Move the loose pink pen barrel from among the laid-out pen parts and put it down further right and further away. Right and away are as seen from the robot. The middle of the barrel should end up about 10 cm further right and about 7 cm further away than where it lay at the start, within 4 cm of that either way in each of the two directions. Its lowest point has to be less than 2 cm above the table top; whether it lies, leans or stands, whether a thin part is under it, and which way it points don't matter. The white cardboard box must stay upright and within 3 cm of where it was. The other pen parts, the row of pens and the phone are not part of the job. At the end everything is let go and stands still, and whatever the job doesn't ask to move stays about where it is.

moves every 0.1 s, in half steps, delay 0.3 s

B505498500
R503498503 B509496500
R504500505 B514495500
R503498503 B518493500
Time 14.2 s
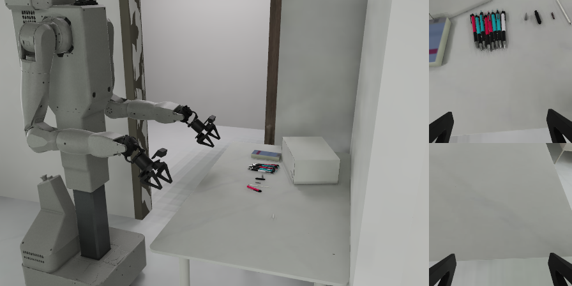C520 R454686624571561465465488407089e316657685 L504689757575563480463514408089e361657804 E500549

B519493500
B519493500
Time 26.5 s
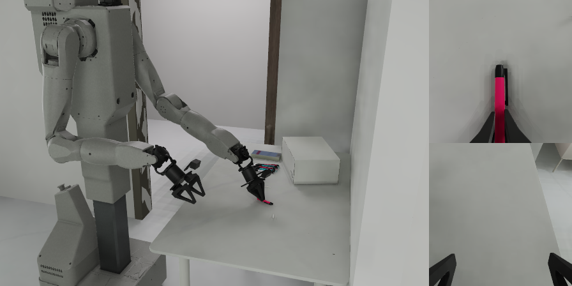C520 R487686595571561465465488407089e349657656 L554720657546579460434500425009e444637733 E500549

L499500498500500500526
L500500500500500500521
L503500503
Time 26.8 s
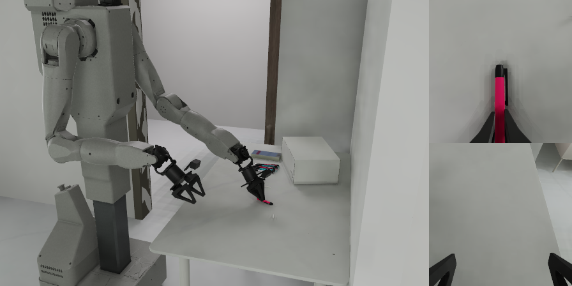C520 R487686595571561465465488407089e349657656 L554720657546579460434500425011e444637733 E500549

hold
hold
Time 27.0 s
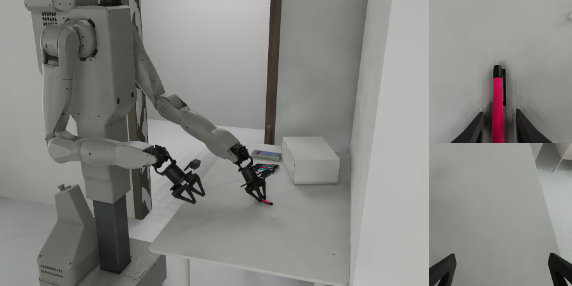C520 R487686595571561465465488407089e349657656 L554720656545579460434499425032e444637733 E500549

hold
L497478503
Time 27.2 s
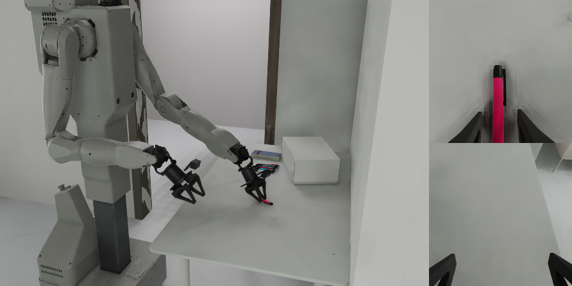C520 R487686595571561465465488407089e349657656 L554720656545579460434499425033e444637733 E500549

L493456509
L478432521
L461436538
L454454547
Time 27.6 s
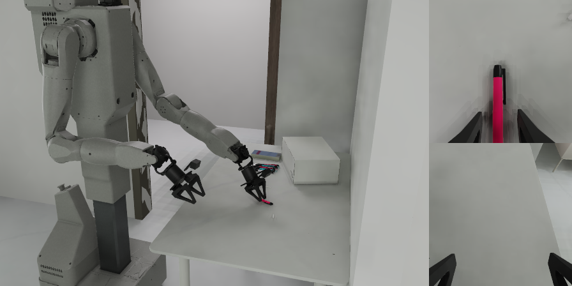C520 R487686595571561465465488407089e349657656 L554717656545580460434499425033e443638734 E500549

L455466545
L474484527
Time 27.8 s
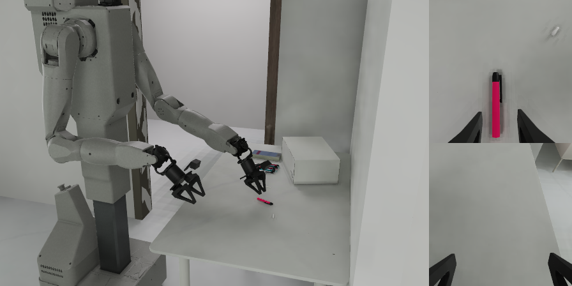C520 R487686595571561465465488407089e349657656 L552708657546579459434500425033e440641739 E500549

L488500513e493508522
L498504505e504500511
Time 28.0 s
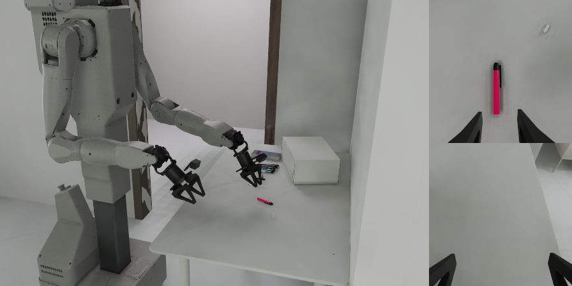C520 R487686595571561465465488407089e349657656 L548703660546579459434500425033e435645744 E500549

L504500505
L503500503
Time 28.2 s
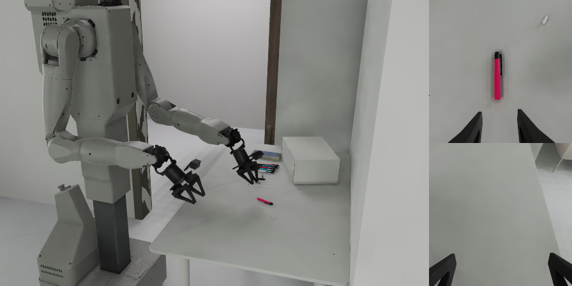C520 R487686595571561465465488407089e349657656 L545702663545579460434499425033e432647747 E500549

hold
hold
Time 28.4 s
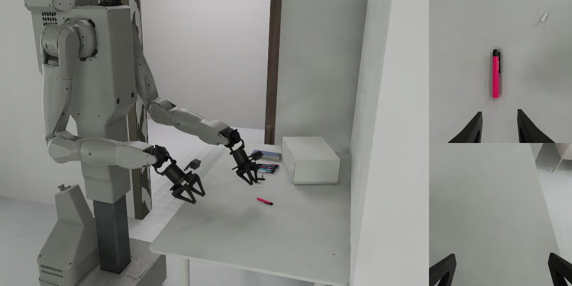C520 R487686595571561465465488407089e349657656 L544703663545580459434499425033e432647748 E500549

hold
hold
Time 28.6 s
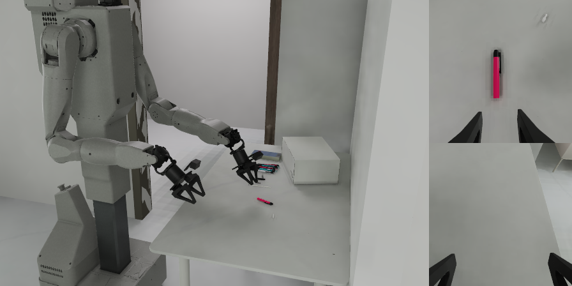C520 R487686595571561465465488407089e349657656 L545702663545580459434499425033e432647748 E500549

hold
hold
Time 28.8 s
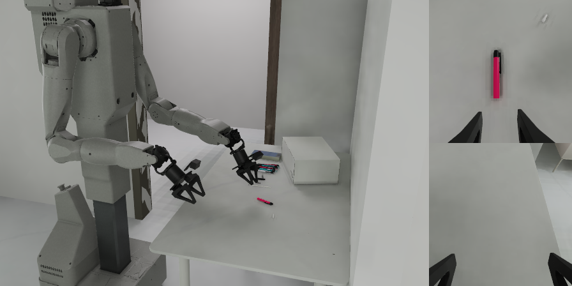C520 R487686595571561465465488407089e349657656 L545702663545580459434499425033e433647748 E500549

hold
hold
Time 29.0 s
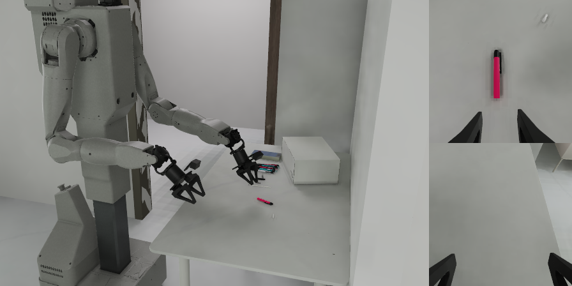C520 R487686595571561465465488407089e349657656 L545702663545580459434499425033e433647748 E500549

hold
hold
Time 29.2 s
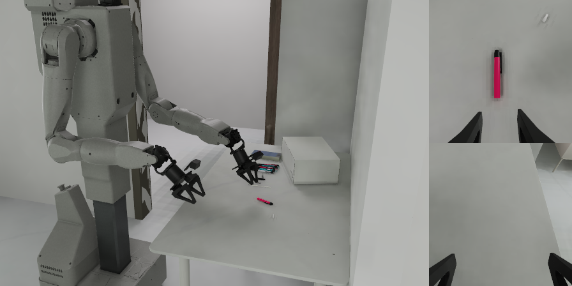C520 R487686595571561465465488407089e349657656 L545702663545580460434499425033e433647748 E500549

hold
hold
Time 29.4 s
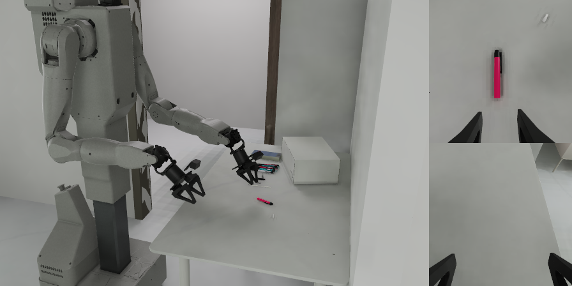C520 R487686595571561465465488407089e349657656 L545702663545580460434499425033e433647748 E500549

hold
hold
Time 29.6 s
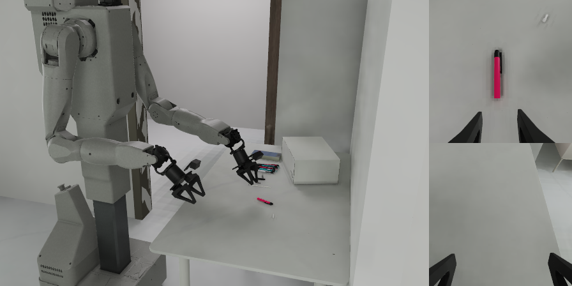C520 R487686595571561465465488407089e349657656 L545702663545580460434499425033e433647748 E500549

done
